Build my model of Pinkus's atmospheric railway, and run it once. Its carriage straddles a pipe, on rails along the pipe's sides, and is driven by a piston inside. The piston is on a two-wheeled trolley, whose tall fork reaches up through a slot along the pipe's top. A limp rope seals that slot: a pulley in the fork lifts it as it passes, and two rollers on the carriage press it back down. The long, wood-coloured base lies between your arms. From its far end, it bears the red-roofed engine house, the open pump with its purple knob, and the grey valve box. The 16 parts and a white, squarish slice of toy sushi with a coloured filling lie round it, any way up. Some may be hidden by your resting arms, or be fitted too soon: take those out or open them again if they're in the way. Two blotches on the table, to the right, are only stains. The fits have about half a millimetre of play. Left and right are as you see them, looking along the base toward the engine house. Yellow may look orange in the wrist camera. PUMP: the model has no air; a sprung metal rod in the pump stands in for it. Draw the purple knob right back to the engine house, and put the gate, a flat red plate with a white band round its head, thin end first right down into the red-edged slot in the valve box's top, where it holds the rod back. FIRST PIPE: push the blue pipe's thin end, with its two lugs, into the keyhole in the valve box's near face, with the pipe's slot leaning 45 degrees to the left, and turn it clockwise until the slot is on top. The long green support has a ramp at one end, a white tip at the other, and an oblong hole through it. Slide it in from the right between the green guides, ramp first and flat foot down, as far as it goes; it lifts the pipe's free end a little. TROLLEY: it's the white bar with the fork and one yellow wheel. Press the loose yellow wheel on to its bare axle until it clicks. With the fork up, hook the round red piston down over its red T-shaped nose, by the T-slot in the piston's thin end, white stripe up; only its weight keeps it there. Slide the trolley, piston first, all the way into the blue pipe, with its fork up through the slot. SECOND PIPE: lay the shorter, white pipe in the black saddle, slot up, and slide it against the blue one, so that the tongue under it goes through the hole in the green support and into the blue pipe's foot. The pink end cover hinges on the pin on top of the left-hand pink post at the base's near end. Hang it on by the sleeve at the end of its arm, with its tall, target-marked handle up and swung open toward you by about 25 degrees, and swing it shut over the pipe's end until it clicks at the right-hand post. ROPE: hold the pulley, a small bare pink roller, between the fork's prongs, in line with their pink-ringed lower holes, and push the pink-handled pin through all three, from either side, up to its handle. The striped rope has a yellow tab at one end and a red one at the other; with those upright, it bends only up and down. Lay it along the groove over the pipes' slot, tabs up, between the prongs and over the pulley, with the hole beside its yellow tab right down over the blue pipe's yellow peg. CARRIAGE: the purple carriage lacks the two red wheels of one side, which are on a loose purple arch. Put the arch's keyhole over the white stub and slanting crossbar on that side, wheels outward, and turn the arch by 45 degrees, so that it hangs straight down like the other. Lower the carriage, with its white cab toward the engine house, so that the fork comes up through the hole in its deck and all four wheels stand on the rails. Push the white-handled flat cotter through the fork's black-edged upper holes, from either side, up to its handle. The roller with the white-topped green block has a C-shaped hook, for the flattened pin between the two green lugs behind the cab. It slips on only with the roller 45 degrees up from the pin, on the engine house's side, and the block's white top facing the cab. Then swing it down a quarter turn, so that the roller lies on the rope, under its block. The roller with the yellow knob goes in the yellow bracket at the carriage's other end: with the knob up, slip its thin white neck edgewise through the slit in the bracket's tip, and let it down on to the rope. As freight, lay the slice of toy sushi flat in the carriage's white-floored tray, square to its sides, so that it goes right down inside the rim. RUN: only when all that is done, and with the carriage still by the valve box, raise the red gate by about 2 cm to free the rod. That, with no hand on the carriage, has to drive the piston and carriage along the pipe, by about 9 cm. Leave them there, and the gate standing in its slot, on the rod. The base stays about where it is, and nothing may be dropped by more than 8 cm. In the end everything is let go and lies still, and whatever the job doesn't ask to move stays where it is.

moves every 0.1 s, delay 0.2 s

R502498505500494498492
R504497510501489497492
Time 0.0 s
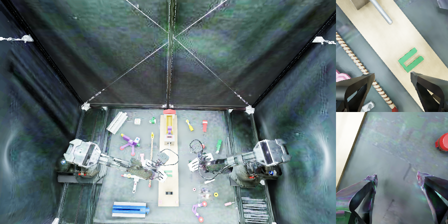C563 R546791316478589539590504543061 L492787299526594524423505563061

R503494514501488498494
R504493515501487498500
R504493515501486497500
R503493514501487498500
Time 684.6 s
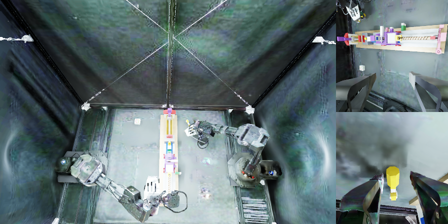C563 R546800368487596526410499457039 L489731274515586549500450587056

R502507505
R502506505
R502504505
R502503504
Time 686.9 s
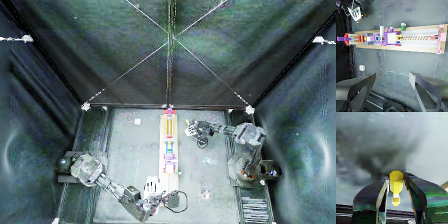C563 R546803369487596526410499457019 L489731274515586549500450587056

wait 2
R500494500
R500487500
R500483500
R499479501
R499479501
R499479501
R499479501501503504490
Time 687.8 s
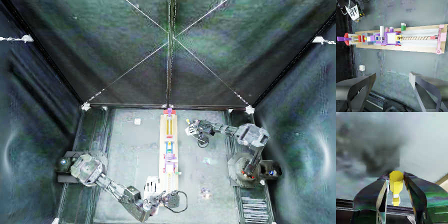C563 R546798369488596525410500457019 L489731274515586549500450587056

R498479501501506507490
R499480501501508509490
R501484500501508508490
R503486498501508508490
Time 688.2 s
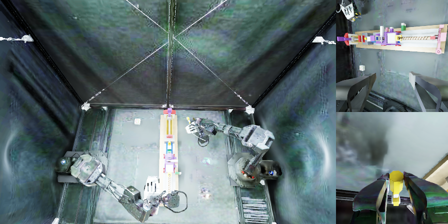C563 R545791369484595527408495461019 L489731274515586549500450587056

R502485497501508508490
R502484498501509509490
R502487498501507507490
R502486498501507508490
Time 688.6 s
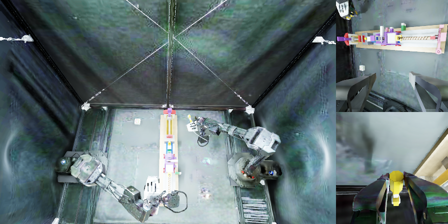C563 R545786370477592530406487470019 L489731274515586549500450587056

R503486498500508508490
R502484498500509510490
R502487498500507508490
R502487498500507508490
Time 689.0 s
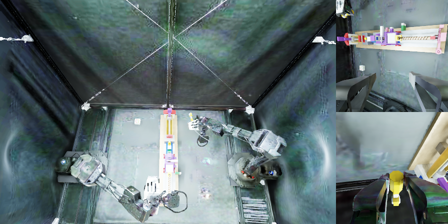C563 R545780370471589534405477478019 L489731274515586549500450587056

R502486498500508509490
R502485498500508510490
R501488498500507508490
R501488498500507508490
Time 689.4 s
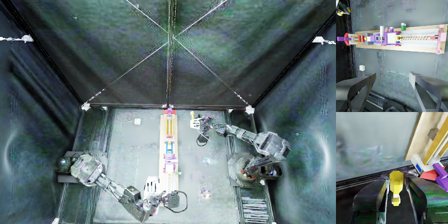C563 R545774370465586538406467486019 L489731274515586549500450587056

R502488497500507509490
R501486497500507510490
R502488498499507509490
R502488498499507509490
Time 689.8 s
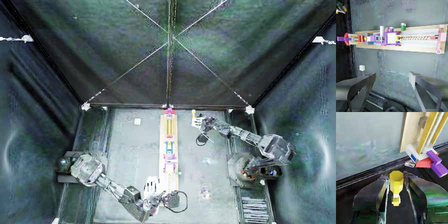C563 R545769370459581542410458493019 L489731274515586549500450587056

R502487499499507509490
R501486498499507510490
R501489497499506509490
R500489497499506509490
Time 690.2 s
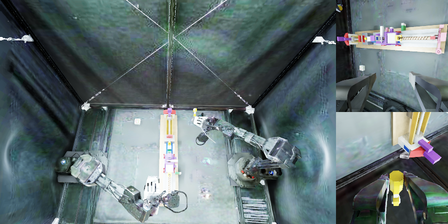C563 R545763370453576545415448500019 L489731274515586549500450587056

R500488496498506510490
R499487495498506511490
R499487495498506510490
R498489493498505510490
